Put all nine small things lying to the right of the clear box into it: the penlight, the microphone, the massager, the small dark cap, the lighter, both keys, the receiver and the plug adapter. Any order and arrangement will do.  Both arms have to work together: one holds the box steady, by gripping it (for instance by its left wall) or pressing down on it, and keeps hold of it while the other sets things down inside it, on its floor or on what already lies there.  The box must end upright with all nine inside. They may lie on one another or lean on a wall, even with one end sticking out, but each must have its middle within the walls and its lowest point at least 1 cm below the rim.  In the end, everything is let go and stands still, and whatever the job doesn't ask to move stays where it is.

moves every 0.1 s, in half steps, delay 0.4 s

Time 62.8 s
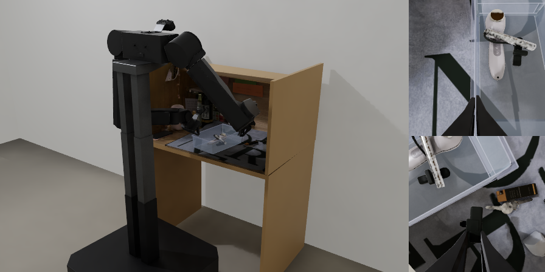C521 R550681739494594534598499519016e542623648 L493687755543579544571501430001e398651730

R459486556510546502500
R465492554506548500500
R463494553507548502500
R467500547507548502500
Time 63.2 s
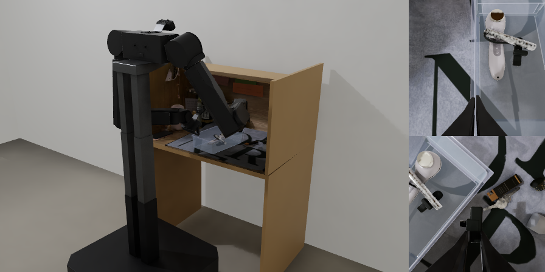C521 R547677746509592537598498482016e532632651 L493687755543579544571501430001e398651730

R470510539504548505500
R470540536498538507500
R473562536492530509500
R484584521486518512500
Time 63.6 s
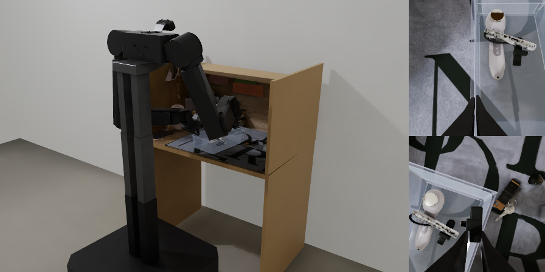C521 R542675757524590535585498447016e519641663 L493687755543579544571501430001e398651730

R495590515486504512500
R506572500489502509500
R509552495492504507500
R503530503
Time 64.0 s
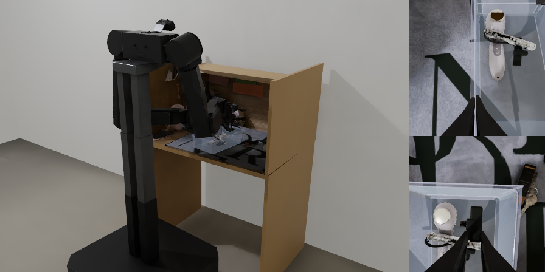C521 R534687764526593527572500431016e508645674 L493687755543579544571501430001e398651730

R502516506
R507504505501502502514
R507498502501502502510
R505496503501502502506
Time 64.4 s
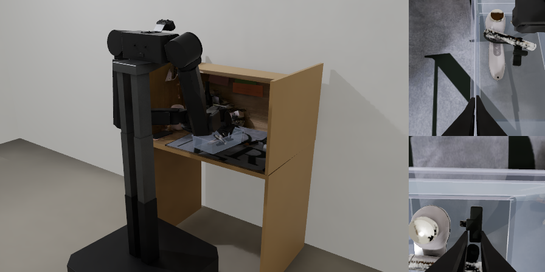C521 R535698763522595521572499430016e507645678 L493687755543579544571501430001e398651730

R507494505
R507494505
R507494505
R507492505
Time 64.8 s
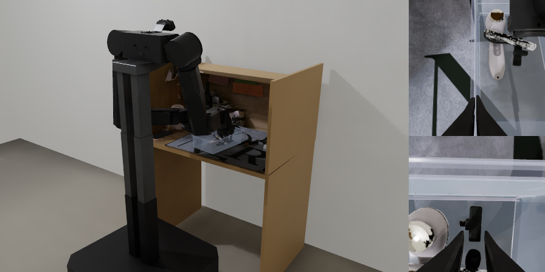C521 R535700763522595521572499430026e506645679 L493687755543579544571501430001e398651730

R503494503
hold
hold
R500478500
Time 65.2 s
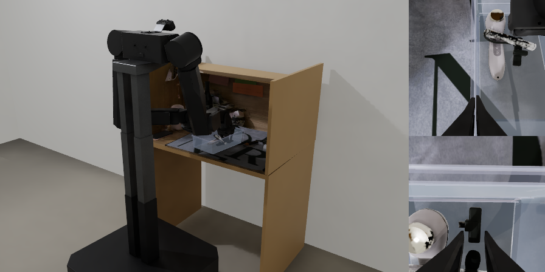C521 R535700764522595521571499430026e507645679 L493687755543579544571501430001e398651730

R500458500
R510420499508500491500
R519398494513500484500
R549400487514504483516
R573420477511512485516
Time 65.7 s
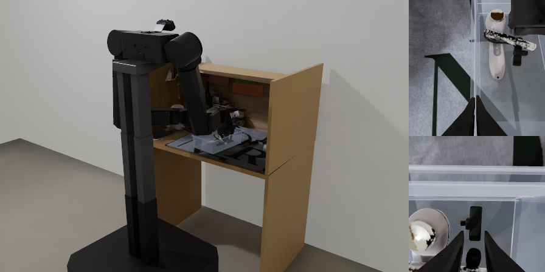C521 R534699763520596520571500430026e507645679 L493687755543579544571501430001e398651730

R605458478502520490509
R629484484496526495500
R640502491493528501500
R634520485493528504500
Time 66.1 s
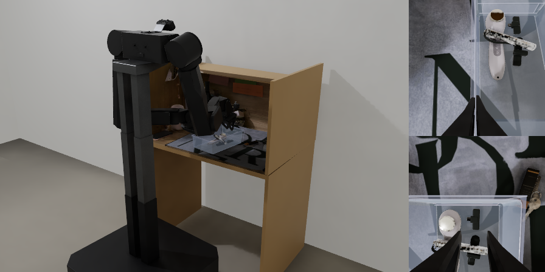C521 R538681765526593528570502428036e510644678 L493687755543579544571501430001e398651730

R601546477483522514500
R570564474477516525500
R537578479473508533500
R516584479472504538500
